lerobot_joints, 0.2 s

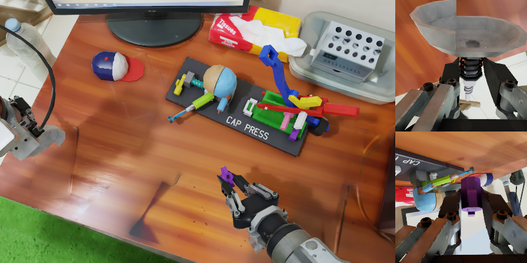R joints 43 41 -115 129 -88 -16 -23, 386 -2 134, 50 67 -55, -71 68 19, 19. L joints 31 -4 6 -119 15 6 80, 352 401 129, 13 10 -99, -88 47 -7, 24. Camera 240 4 842, 29 10 -95, 32 -95 0
{"right_j1.pos": 43.4, "right_j2.pos": 41.4, "right_j3.pos": -115.3, "right_j4.pos": 129.3, "right_j5.pos": -88.4, "right_j6.pos": -16.1, "right_j7.pos": -23.3, "right_grip.pos": 20, "left_j1.pos": 30.7, "left_j2.pos": -4.0, "left_j3.pos": 6.4, "left_j4.pos": -118.7, "left_j5.pos": 15.1, "left_j6.pos": 5.5, "left_j7.pos": 80.3, "left_grip.pos": 26}

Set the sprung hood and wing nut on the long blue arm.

{"right_j1.pos": 46.2, "right_j2.pos": 37.8, "right_j3.pos": -114.9, "right_j4.pos": 127.9, "right_j5.pos": -85.9, "right_j6.pos": -15.6, "right_j7.pos": -17.5, "right_grip.pos": 0, "left_j1.pos": 28.8, "left_j2.pos": -7.1, "left_j3.pos": 5.8, "left_j4.pos": -120.1, "left_j5.pos": 19.9, "left_j6.pos": 3.8, "left_j7.pos": 82.9, "left_grip.pos": 0}
